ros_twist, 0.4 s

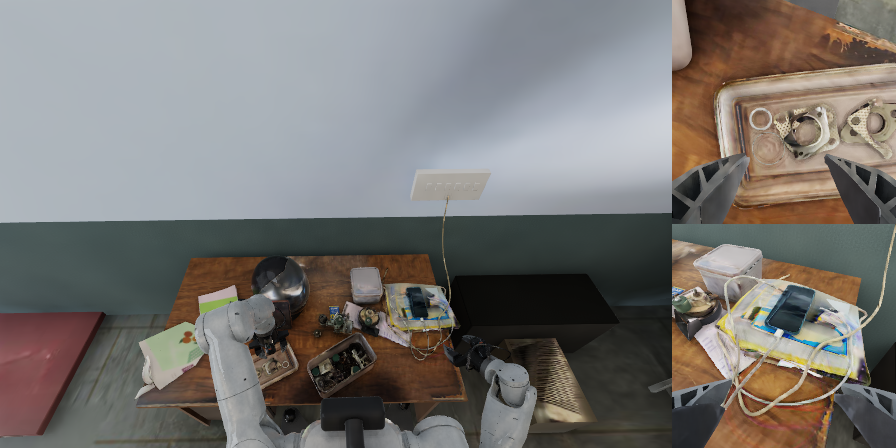R 354 -412 180, 74 30 -60, 38 -93 0, 79. L 369 270 80, -21 -7 -97, -34 94 0, 58. Camera -71 31 1301, 68 -1 -74, -2 -100 0

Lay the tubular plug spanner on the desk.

right_twist: {linear: {x: 0.000, y: 0.000, z: 0.000}, angular: {x: 0.00, y: 0.00, z: 0.00}}
right_gripper: {position: 0.079}
left_twist: {linear: {x: -0.025, y: 0.004, z: 0.127}, angular: {x: -0.02, y: -0.01, z: 0.01}}
left_gripper: {position: 0.069}
